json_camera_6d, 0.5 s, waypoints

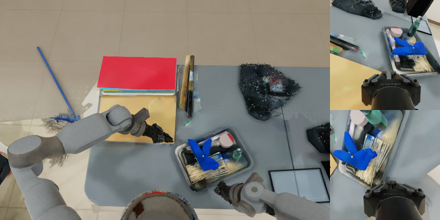R 209 334 1161, -26 20 94, 66 75 2, 3. L 30 136 1269, 72 34 60, 21 73 -66, 12. Camera 1253, 0 -46 -89
{"right": {"position": [0.209, 0.334, 1.161], "rotation": [0.705, -0.626, 0.333, 0.658, 0.753, 0.021], "gripper": 0.003}, "left": {"position": [0.030, 0.136, 1.269], "rotation": [0.661, -0.597, -0.454, 0.207, 0.727, -0.655], "gripper": 0.012}}

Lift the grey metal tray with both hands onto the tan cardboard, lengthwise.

{"right": {"position": [0.298, 0.299, 1.157], "rotation": [0.089, -0.961, 0.261, 0.973, 0.141, 0.185], "gripper": 0.010}, "left": {"position": [0.016, 0.179, 1.216], "rotation": [0.723, -0.557, -0.408, 0.280, 0.776, -0.565], "gripper": 0.058}}
